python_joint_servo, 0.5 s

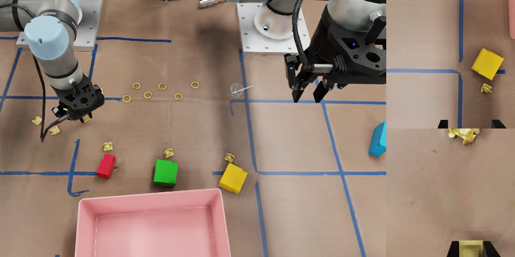R joints 91 -83 134 -142 -90 -37, 395 -233 33, -1 0 -100, 62 -79 -1, 21. L joints -88 -93 -88 -85 90 1, 537 258 346, 6 -1 -100, 1 -100 1, 36. Camera 866 16 804, -49 6 -87, 2 100 6
right.servo_j([1.594, -1.443, 2.344, -2.480, -1.574, -0.641])
right.gripper.move(0.021)
left.servo_j([-1.537, -1.625, -1.531, -1.491, 1.563, 0.021])
left.gripper.move(0.036)

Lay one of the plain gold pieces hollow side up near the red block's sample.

right.servo_j([1.690, -1.377, 2.291, -2.500, -1.573, -0.450])
right.gripper.move(0.011)
